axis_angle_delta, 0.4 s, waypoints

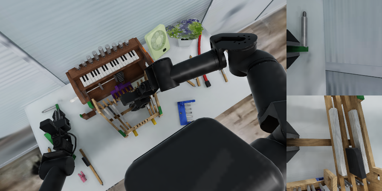R 357 -27 41, 0 50 -87, 100 -1 -1, 14. L 546 331 20, 93 -6 -36, -7 -100 0, 12. Camera 163 28 848, 26 -16 -95, -52 -85 0

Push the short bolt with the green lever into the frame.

right position: 0.0 0.0 -0.2; rotation: -0.68 0.73 0.00 0.7; gripper: 0.0
left position: 0.0 -0.2 2.9; rotation: 0.87 -0.02 -0.49 3.8; gripper: 0.0
